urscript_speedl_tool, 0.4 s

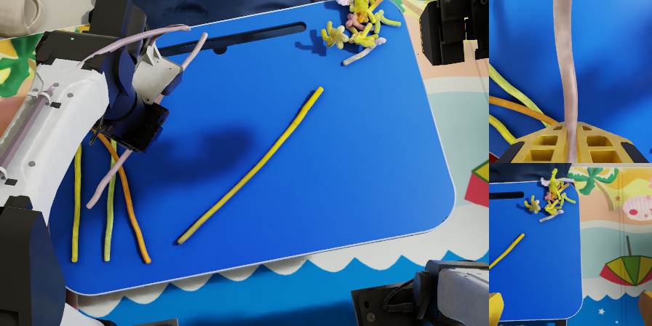R 229 544 303, -7 89 46, 99 -1 16, 94. L -179 774 268, 1 100 2, 87 0 -49, 3. Camera 847, -4 96 28, 100 4 0

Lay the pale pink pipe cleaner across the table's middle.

speedl(in_tool([0.000, 0.000, 0.000, 0.00, 0.00, 0.00]), a=5) # right
rq_move(0) # right
speedl(in_tool([0.092, 0.069, 0.021, 0.01, -0.01, 0.68]), a=5) # left
rq_move(255) # left
